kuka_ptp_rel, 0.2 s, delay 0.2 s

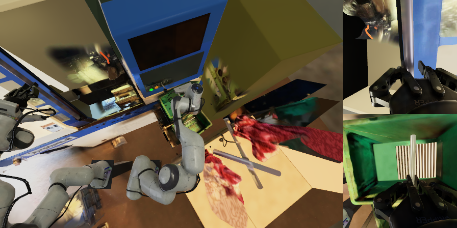R joints -102 46 84 -106 -40 112 149, 531 -519 245, 12 13 -98, 41 -91 -7, 12. L joints -1 -49 11 -146 6 168 1, 484 313 628, 94 9 -34, -9 100 0, 38. Camera 157 -420 1206, 28 0 -96, 0 -100 0

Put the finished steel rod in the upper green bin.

R: PTP_REL {A1 2.02, A2 -0.97, A3 -2.12, A4 -1.49, A5 -0.76, A6 0.20, A7 0.37}
R: GRIP(0.4)
L: GRIP(38.2)
